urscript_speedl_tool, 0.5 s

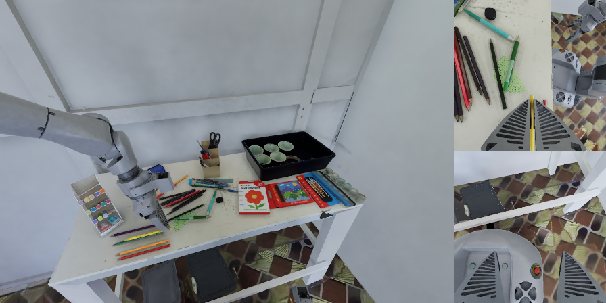R 235 926 190, -2 96 26, 100 2 2, 119. L -220 593 365, 24 97 -9, 28 -16 -95, 5. Base. Camera 647, 0 59 81, 100 1 0

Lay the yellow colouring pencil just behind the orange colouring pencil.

speedl(in_tool([0.000, 0.000, 0.000, 0.00, 0.00, 0.00]), a=5) # right
rq_move(2) # right
speedl(in_tool([-0.031, -0.004, 0.017, 0.00, 0.00, 0.01]), a=5) # left
rq_move(255) # left
set_base([0.000, 0.000, 0.000])
